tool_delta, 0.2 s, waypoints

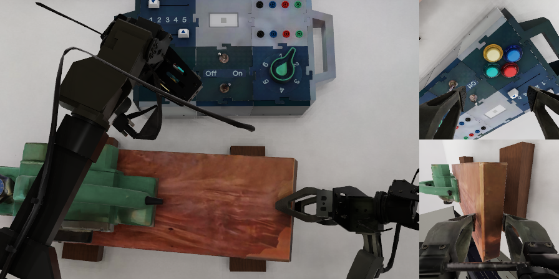R 127 770 29, -81 58 5, 58 81 -5, 40. L -68 724 239, 8 98 16, -73 -6 68, 69. Camera 907, 0 98 17, 100 0 0

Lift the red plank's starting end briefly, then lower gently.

R502494502500500497460 L499500496500499500502
